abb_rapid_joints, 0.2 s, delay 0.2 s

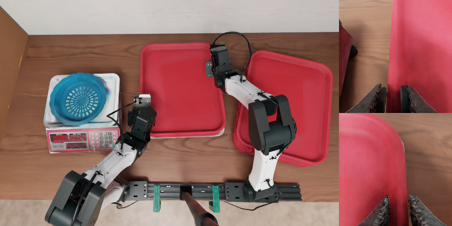R joints 17 122 81 -5 15 3, 539 -140 81, 71 -7 -70, 5 -99 15, 16. L joints -28 75 25 11 -29 -10, 328 179 107, 82 13 -55, 4 -98 -18, 13. Camera 32 45 916, 31 2 -95, 1 -100 -2
T_ROB_R: MoveAbsJ [16.5,121.8,80.8,-4.9,14.9,3.3], vmax, fine, tool0;
T_ROB_R: g_MoveTo 15.8;
T_ROB_L: MoveAbsJ [-27.9,75.4,24.6,11.2,-28.6,-10.0], vmax, fine, tool0;
T_ROB_L: g_MoveTo 12.8;

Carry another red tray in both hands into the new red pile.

T_ROB_R: MoveAbsJ [16.2,115.1,87.9,-14.2,16.7,1.5], vmax, fine, tool0;
T_ROB_R: g_MoveTo 0.0;
T_ROB_L: MoveAbsJ [-28.3,68.9,34.6,-2.7,-29.2,-9.3], vmax, fine, tool0;
T_ROB_L: g_MoveTo 0.0;
